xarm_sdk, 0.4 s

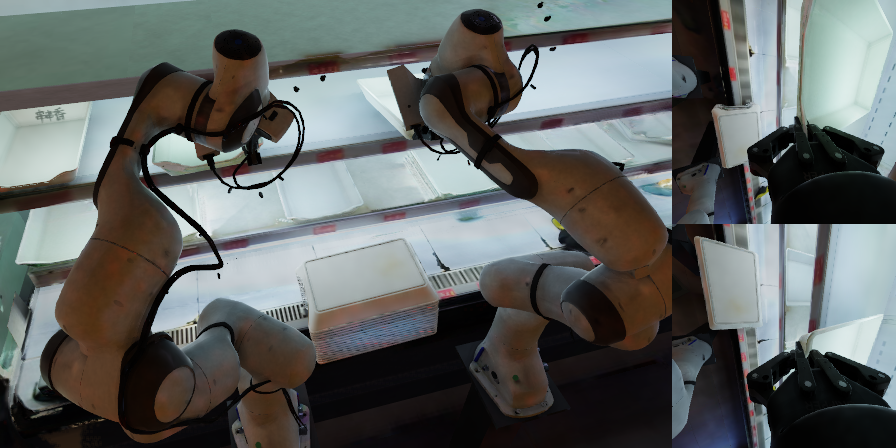R 312 -129 562, 46 4 -89, 89 1 46, 7. L 316 253 566, 47 0 -88, 88 3 47, 8. Camera -560 295 1135, 72 -19 -67, -26 -97 0
right.set_servo_cartesian([312.0, -128.8, 561.7, 152.7, -1.7, 91.4])
right.set_gripper_position(67)
left.set_servo_cartesian([316.2, 253.2, 565.6, 152.2, 1.1, 91.6])
left.set_gripper_position(79)

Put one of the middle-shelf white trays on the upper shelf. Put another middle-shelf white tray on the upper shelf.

right.set_servo_cartesian([376.3, -145.3, 552.0, 147.4, -0.1, 89.9])
right.set_gripper_position(0)
left.set_servo_cartesian([375.1, 252.2, 554.1, 147.5, -0.2, 90.2])
left.set_gripper_position(0)
